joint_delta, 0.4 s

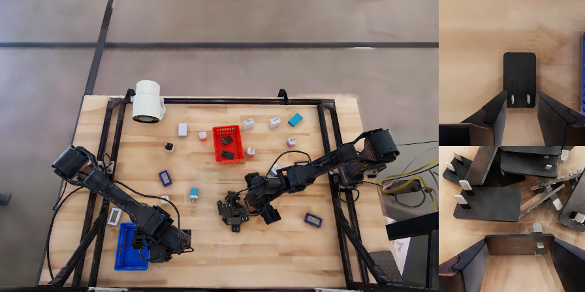R joints 11 98 38 4 -8 -9, -87 -106 17, -22 53 -82, 93 38 -1, 50. L joints -34 107 63 -37 14 54, -231 196 28, -28 1 -96, 0 100 2, 23. Camera -302 15 1041, 41 -1 -91, 0 -100 1

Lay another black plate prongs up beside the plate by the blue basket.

R497453509444498497494 L504474521453501505498
